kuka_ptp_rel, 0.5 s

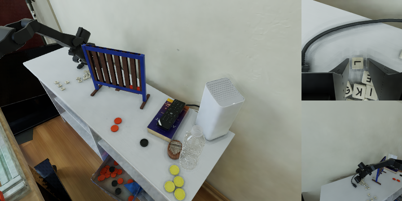R joints 25 165 125 -18 1 1, 568 264 21, 48 22 -85, 40 -92 0, 28. Camera 192 -578 567, 50 51 -70, 70 -71 -1

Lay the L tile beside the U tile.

PTP_REL {A1 -0.09, A2 0.80, A3 0.06, A4 0.71, A5 -0.05, A6 -0.09}
